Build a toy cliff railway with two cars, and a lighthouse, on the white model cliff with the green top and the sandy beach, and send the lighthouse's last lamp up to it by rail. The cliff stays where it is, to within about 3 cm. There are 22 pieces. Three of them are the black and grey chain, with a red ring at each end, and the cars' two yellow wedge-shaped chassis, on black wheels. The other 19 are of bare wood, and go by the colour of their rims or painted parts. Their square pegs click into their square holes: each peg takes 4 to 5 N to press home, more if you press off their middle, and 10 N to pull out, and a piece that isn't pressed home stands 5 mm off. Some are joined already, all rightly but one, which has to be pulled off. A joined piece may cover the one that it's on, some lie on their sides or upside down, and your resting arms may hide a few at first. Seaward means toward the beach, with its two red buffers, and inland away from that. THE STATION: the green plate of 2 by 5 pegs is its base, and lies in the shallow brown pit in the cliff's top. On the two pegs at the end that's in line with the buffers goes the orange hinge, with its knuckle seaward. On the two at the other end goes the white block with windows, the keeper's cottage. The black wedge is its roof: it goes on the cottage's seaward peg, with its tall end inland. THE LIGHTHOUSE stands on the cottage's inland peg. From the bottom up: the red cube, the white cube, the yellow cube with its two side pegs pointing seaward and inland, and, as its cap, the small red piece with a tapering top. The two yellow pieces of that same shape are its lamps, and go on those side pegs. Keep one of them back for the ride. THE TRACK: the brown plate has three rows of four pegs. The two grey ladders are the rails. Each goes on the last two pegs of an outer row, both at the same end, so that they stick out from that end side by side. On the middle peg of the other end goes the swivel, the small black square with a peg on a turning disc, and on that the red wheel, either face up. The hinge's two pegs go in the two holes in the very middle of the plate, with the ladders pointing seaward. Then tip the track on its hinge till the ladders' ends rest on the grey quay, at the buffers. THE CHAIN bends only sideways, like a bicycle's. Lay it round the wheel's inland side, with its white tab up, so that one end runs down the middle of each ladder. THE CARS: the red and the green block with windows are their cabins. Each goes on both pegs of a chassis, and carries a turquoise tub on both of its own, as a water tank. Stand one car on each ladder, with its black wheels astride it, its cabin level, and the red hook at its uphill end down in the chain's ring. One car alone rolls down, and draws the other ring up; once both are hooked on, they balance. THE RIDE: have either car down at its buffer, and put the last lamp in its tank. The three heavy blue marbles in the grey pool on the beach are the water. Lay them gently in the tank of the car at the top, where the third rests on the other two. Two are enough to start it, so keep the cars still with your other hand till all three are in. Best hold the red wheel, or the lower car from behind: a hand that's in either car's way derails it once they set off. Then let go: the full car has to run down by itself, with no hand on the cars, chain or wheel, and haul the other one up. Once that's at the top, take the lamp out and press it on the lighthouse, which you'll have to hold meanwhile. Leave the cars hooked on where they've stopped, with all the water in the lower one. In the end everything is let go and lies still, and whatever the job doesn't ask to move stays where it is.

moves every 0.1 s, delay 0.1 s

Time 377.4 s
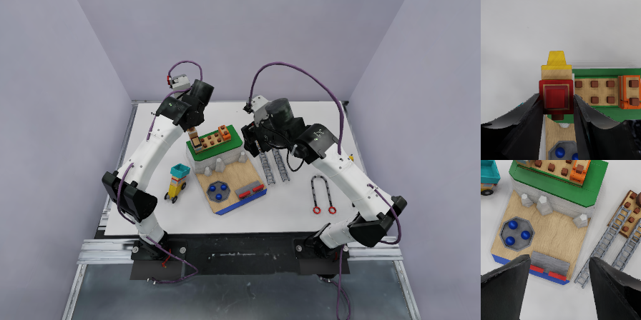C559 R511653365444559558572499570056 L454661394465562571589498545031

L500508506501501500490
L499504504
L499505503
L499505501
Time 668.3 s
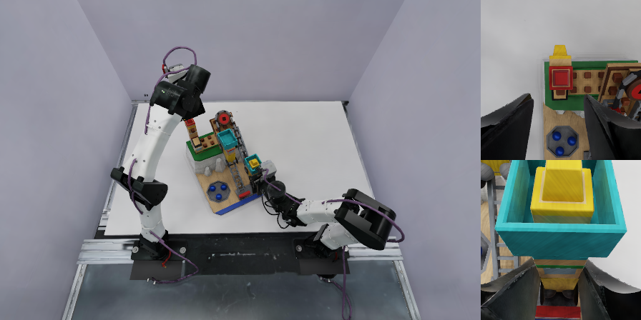C559 R516710364456522587589499545031 L454652393470568567590496544052

L500478467507506493500
L501477467507507492500
L503481468506508492500
L504490467503509494500
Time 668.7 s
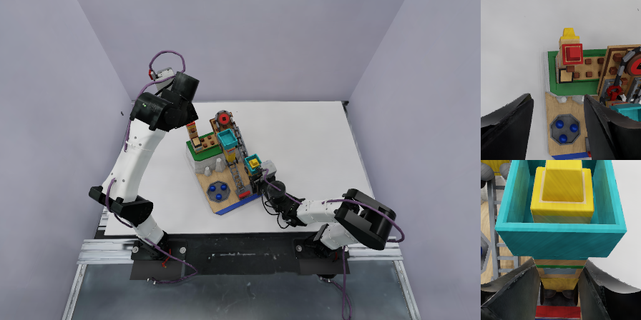C559 R516710364456522587589499545031 L452645381477565573591488540052

L503488461503510493500
L502484458505510492500
L502485457504510492500
L504494457502509493500
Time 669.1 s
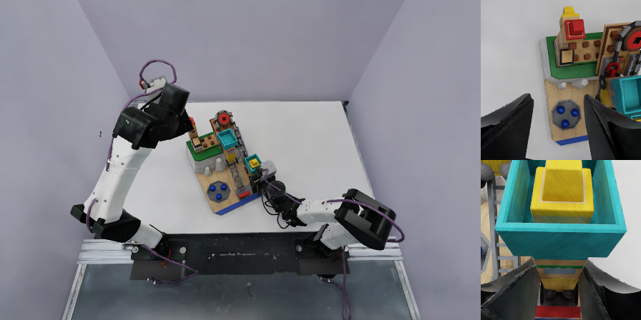C559 R516710364456522587589499545031 L452641369486563576593482532052

L508503458500509494500
L513524466495507498500
L516538475492505499500
L513534487493501500500
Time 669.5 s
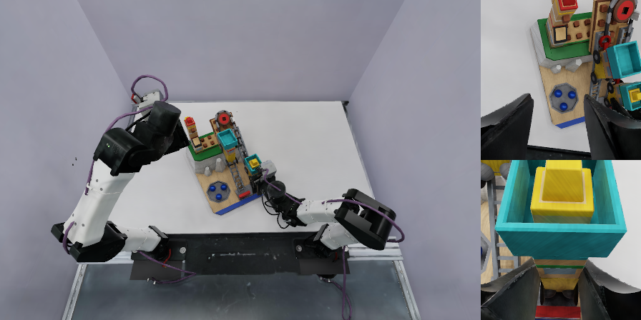C559 R516710364456522587589499545031 L454642357496562578595477523052

L513536493493499501500
L515533497495498500500
L516536497495498500500
L516538497496498500500
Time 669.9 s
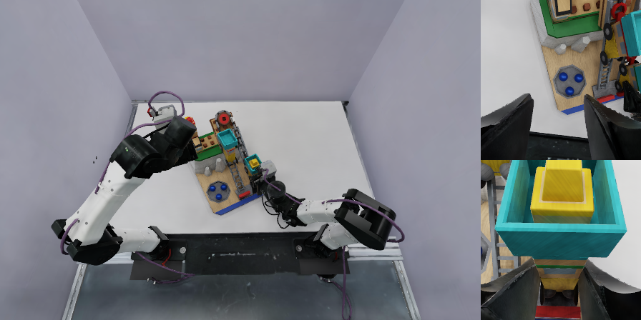C559 R516710364456522587589499545031 L458654353496570571596483522052

L516537498497498500500
L517539497497498500500
L513526500498498499500
L513527500498497499500
